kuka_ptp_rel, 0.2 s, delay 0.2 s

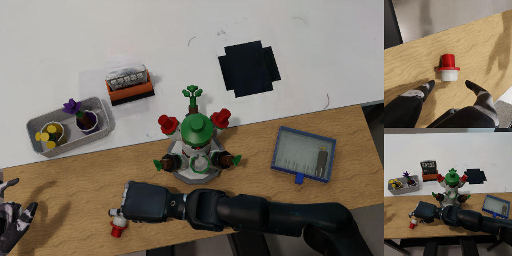R joints -50 -8 68 7 -40 0 8, 347 190 40, 2 52 -86, 24 83 51, 47, tips 1 88 169, 0 151 180, -12 94 122, -29 102 125, -46 105 121. L joints 6 53 -3 -19 -52 -6 11, 383 345 221, 46 -87 19, 85 50 20, 45, tips -3 100 159, -3 167 162, 11 110 106, 31 106 108, 49 108 108. Camera 181 63 1005, 34 -5 -94, -15 -99 0

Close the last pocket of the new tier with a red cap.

R: PTP_REL {A1 -0.08, A2 0.21, A3 -0.01, A4 0.46, A5 -0.05, A6 -0.23, A7 -0.17}
R: GRIP(47.4)
L: PTP_REL {A1 0.21, A2 0.28, A3 -0.12, A4 0.05, A5 -0.18, A6 0.08, A7 -0.44}
L: GRIP(49.5)
